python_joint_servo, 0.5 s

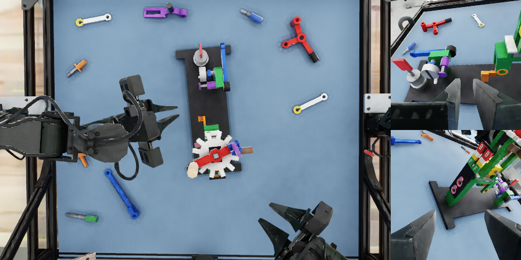R joints 56 111 75 -57 65 61, -196 -143 149, 53 75 -40, 82 -31 49, 49. L joints -4 81 40 5 -21 1, 31 70 149, 29 -80 -53, -96 -21 -21, 14. Camera 4 2 697, -2 3 -100, 0 -100 -3
right.servo_j([0.976, 1.942, 1.309, -0.997, 1.141, 1.060])
right.gripper.move(0.049)
left.servo_j([-0.077, 1.412, 0.697, 0.092, -0.359, 0.020])
left.gripper.move(0.014)

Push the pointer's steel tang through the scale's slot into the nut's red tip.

right.gripper.move(0.050)
left.servo_j([0.445, 1.326, 0.679, -0.423, -0.189, 0.160])
left.gripper.move(0.013)
